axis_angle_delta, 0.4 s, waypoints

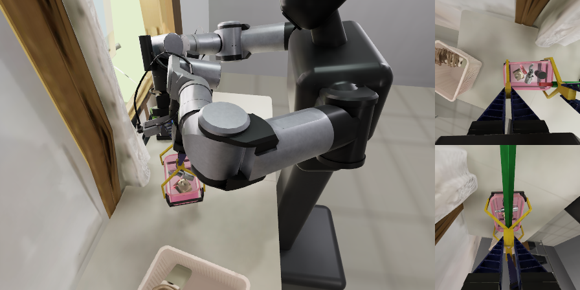R 417 55 251, -12 35 -93, -95 -32 0, 22. L 382 165 257, 21 20 -96, 31 -94 -13, 12. Camera 215 637 828, 8 -70 -71, -99 -12 1

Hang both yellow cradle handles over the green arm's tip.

right position: 2.0 -5.6 0.4; rotation: 0.96 -0.26 -0.14 0.5; gripper: 0.0
left position: 2.0 -5.8 0.1; rotation: 0.18 0.74 -0.65 0.7; gripper: 0.0
